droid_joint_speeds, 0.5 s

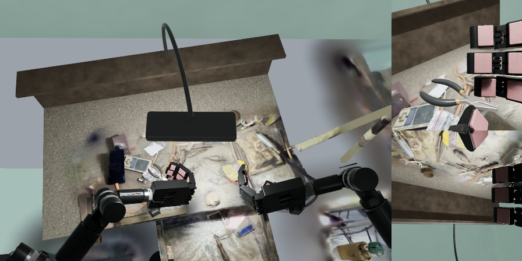R joints 136 -54 -133 -88 -51 -73 38, 420 -192 249, -2 42 -91, 36 85 39, 62, tips -26 91 162, -22 155 181, -26 177 156, -24 196 129. L joints 59 78 129 85 107 55 120, 467 142 123, 8 -6 -99, -69 72 -10, 14, tips -21 -99 155, -33 -123 142, -40 -130 108, -40 -150 84. Camera 42 24 1452, 43 1 -90, 1 -100 -1

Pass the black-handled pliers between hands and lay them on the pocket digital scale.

[0.00, 0.00, 0.00, 0.00, 0.00, 0.00, 0.00, 0.48, 0.000, 0.000, 0.000, 0.000, 0.000, 0.000, 0.000, 0.000, 0.000, 0.000, 0.000, 0.000, 0.12, 0.13, -0.15, -0.05, 0.34, -0.24, -0.32, 0.89, 0.000, 0.000, 0.000, 0.000, 0.000, 0.000, 0.000, 0.000, 0.000, 0.000, 0.000, 0.000]
